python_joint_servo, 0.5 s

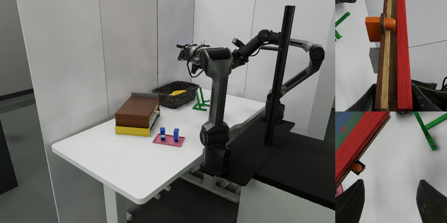R joints 16 48 -53 11 56 27, 220 -215 300, 60 34 -72, -6 -88 -46, 50. L joints -33 85 -70 -70 42 16, 281 -45 338, 23 -91 -34, -22 -39 90, 26. Camera -441 1112 636, 59 -71 -38, -77 -64 1
right.servo_j([0.283, 0.844, -0.922, 0.188, 0.984, 0.466])
right.gripper.move(0.050)
left.servo_j([-0.582, 1.483, -1.219, -1.220, 0.734, 0.279])
left.gripper.move(0.026)

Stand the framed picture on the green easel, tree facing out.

right.servo_j([0.438, 0.887, -0.902, -0.162, 0.901, 0.398])
left.servo_j([-0.626, 1.693, -1.428, -1.048, 0.740, 0.564])
left.gripper.move(0.000)
